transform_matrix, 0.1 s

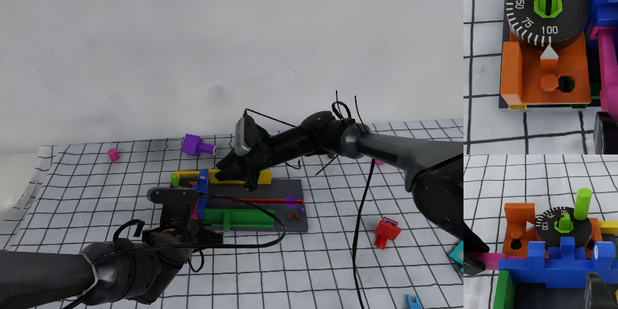R 427 74 104, 4 86 -50, 100 -5 0, 22. L 316 135 58, 65 -6 -75, -8 -100 1, 12. Camera 24 39 577, 69 2 -72, -1 -100 -4
right matrix: 0.027 0.999 0.040 0.427 0.504 -0.048 0.862 0.074 0.863 -0.003 -0.505 0.104; gripper: 0.022
left matrix: 0.753 -0.079 0.653 0.316 -0.052 -0.997 -0.060 0.135 0.656 0.011 -0.755 0.058; gripper: 0.012

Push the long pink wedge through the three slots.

right matrix: 0.027 0.999 0.040 0.427 0.505 -0.048 0.862 0.074 0.863 -0.003 -0.505 0.104; gripper: 0.021
left matrix: 0.749 -0.084 0.658 0.322 -0.062 -0.996 -0.057 0.135 0.660 0.002 -0.751 0.058; gripper: 0.000
